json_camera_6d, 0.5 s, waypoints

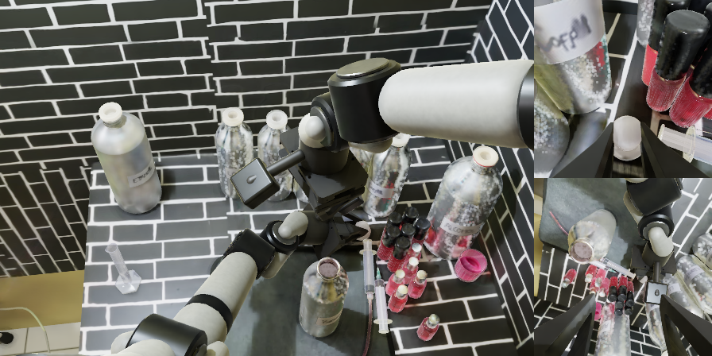R 64 25 726, 0 57 82, -45 -73 51, 52. L 164 88 1006, 84 5 54, 30 79 -54, 20. Camera 904, 0 -56 -83
{"right": {"position": [0.064, 0.025, 0.726], "rotation": [-0.894, 0.369, -0.255, -0.448, -0.735, 0.509], "gripper": 0.052}, "left": {"position": [0.164, 0.088, 1.006], "rotation": [0.446, -0.614, -0.651, 0.299, 0.788, -0.538], "gripper": 0.020}}

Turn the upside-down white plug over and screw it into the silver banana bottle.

{"right": {"position": [0.063, 0.025, 0.726], "rotation": [-0.891, 0.373, -0.258, -0.453, -0.731, 0.510], "gripper": 0.052}, "left": {"position": [0.163, 0.086, 0.999], "rotation": [0.446, -0.614, -0.651, 0.297, 0.788, -0.540], "gripper": 0.012}}
